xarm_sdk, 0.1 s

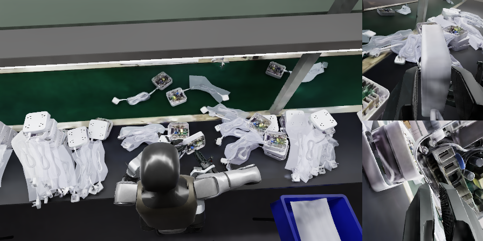R 209 -132 100, 87 49 5, 16 -37 91, 7. L 222 -74 188, 38 -92 -10, -91 -39 16, 27. Camera -167 -48 1075, 49 -3 -87, -7 -100 -1
right.set_servo_cartesian([209.3, -132.2, 100.1, 86.9, -23.8, 120.7])
right.set_gripper_position(75)
left.set_servo_cartesian([222.1, -73.8, 188.5, 120.9, -78.9, -8.2])
left.set_gripper_position(278)

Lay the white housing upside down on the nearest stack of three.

right.set_servo_cartesian([224.7, -125.8, 104.8, 75.4, -23.7, 125.2])
right.set_gripper_position(0)
left.set_servo_cartesian([226.5, -74.0, 197.9, 181.9, -81.1, -68.4])
left.set_gripper_position(80)
